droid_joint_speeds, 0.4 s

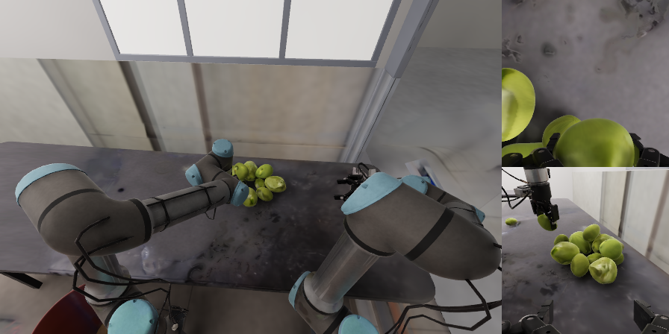R joints 45 -77 107 -80 -38 43, 531 -352 191, 29 83 -47, 95 -32 1, 87. L joints 55 -79 109 -121 -82 -65, 529 148 121, 9 11 -99, -51 86 5, 74. Camera -102 -17 949, 70 4 -71, 6 -100 1

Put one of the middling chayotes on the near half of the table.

[0.00, 0.00, 0.00, 0.00, 0.00, 0.00, 0.00, -0.09, -0.63, 0.88, -0.34, 0.31, 0.05, 0.61]
